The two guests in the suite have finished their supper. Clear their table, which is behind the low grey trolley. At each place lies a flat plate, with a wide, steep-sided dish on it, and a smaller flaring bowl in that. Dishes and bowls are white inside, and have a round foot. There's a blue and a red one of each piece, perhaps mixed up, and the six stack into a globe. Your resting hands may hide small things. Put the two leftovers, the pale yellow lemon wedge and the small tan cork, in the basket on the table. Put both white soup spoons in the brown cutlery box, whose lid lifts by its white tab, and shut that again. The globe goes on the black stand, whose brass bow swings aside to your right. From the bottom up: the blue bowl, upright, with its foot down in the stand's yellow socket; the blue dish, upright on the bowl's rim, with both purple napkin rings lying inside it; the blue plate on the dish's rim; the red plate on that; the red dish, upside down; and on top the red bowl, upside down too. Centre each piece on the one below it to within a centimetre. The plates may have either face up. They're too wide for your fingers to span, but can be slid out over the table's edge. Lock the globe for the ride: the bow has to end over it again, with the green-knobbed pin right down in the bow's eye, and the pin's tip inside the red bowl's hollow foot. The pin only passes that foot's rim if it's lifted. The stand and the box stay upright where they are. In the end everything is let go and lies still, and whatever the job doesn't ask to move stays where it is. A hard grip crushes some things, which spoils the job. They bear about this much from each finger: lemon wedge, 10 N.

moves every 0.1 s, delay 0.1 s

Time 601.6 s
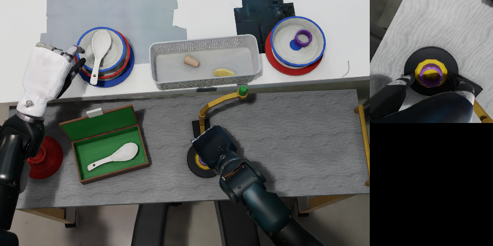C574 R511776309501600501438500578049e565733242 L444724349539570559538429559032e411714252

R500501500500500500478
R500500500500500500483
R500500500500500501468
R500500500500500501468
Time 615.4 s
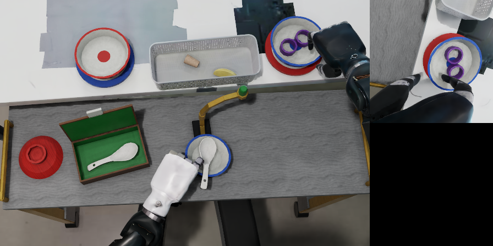C574 R568730355492598518463480591034e598701266 L505769301533585540552448568003e439740222

L499505501506500495500
L497507498506499495500
L497506498506499494500
L498505498504500496500
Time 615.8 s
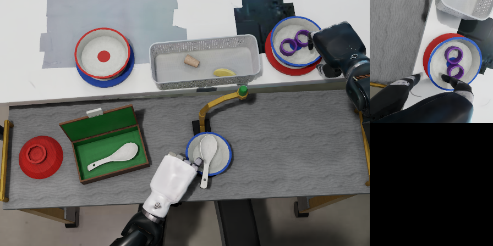C574 R568730355492598518463480591034e598701266 L505770301538579548549438562003e441741222

L499503499
hold
hold
hold
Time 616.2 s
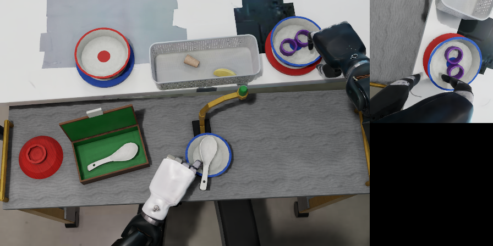C574 R568730355492598518463480591034e598701266 L505771300539578549548437561003e442741222

hold
L499500500500499499528
L500500500500499499528
L499501500500500500517
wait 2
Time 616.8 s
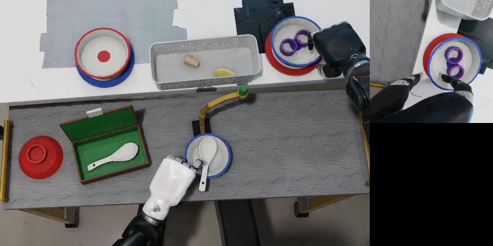C574 R568730355492598518463480591034e598701266 L505771300540577550547436561023e442741222

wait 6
L500499500
L499498499
L497493497
L494489494
L492485492500502501500
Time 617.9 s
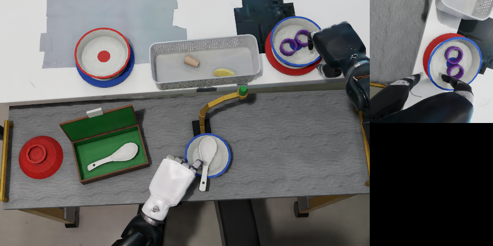C574 R568730355492598518463480591034e598701266 L504768299541576550547435560023e440740221

L490483491500504503500
L494482495502511508500
L499483499504518512500
L505483506506522517508
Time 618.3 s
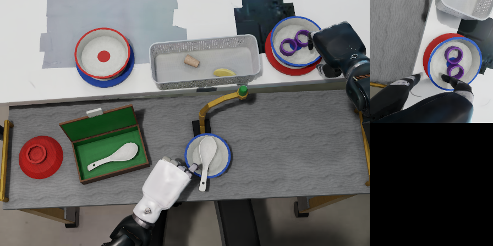C574 R568730355492598518463480591034e598701266 L503762296540581543564442550024e430736226

L508483512507523519508
L511486514507523521510
L513490514507523523508
L514495515507521525507
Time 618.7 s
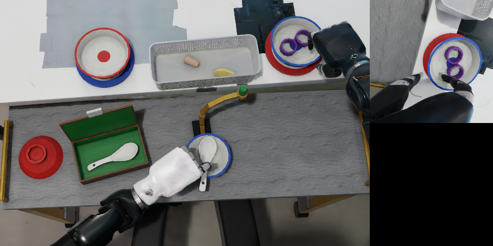C574 R568730355492598518463480591034e598701266 L506759299530588537588459525032e424729241

L513500515507520526505
L510505513507517526500e510463553
L508507511506515525500e514462550
L506510509505512520500
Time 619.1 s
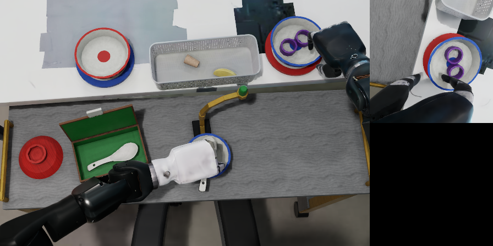C574 R568730355492598518463480591034e598701266 L510762303507592538600493500034e426718258

L504512508504509514500
L502515505502505508500
L500516504501502503500e510491511
L500511503e506489511
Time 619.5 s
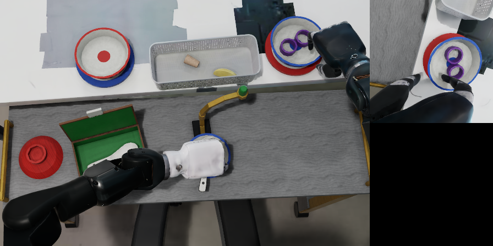C574 R568730355492598518463480591034e598701266 L510768304499592539600505492034e430712266

L500505503
L501500502
hold
L501499501
